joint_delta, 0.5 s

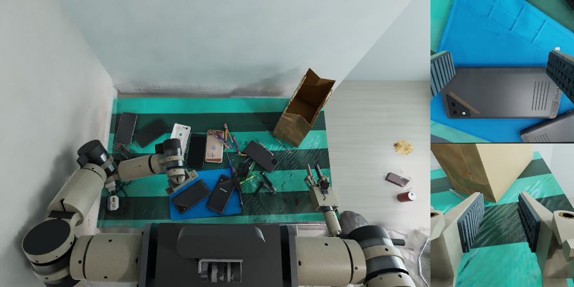R joints 56 -94 72 115 -42 -19 -138, 323 -397 93, 92 8 -39, 1 -98 -17, 31. L joints -143 -94 -20 90 -48 -110 64, 256 145 44, 4 3 -100, 58 -81 0, 76. Camera 72 13 1226, 30 0 -95, 2 -100 1

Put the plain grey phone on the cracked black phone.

R685479382464742337735498
